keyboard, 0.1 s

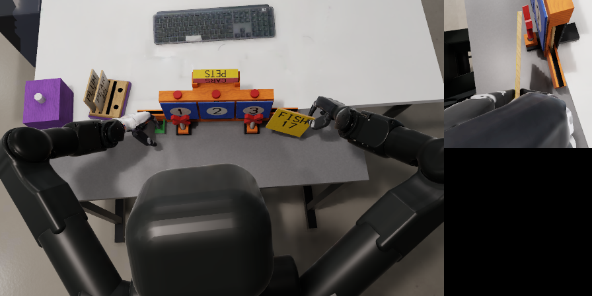R 223 986 396, -55 83 -7, 15 18 97, 4, tips -21 99 164, -22 129 171, -27 102 120, -46 104 116, -64 103 111. L -216 1080 386, 47 84 -27, 6 27 96, 55, tips -6 81 167, -6 152 177, 7 100 122, 26 105 118, 44 108 116. Camera 1146, -2 95 31, 100 2 0

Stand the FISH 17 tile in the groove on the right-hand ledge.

R> d6 r5 w11 i2 q2 l2 x4 L> z5
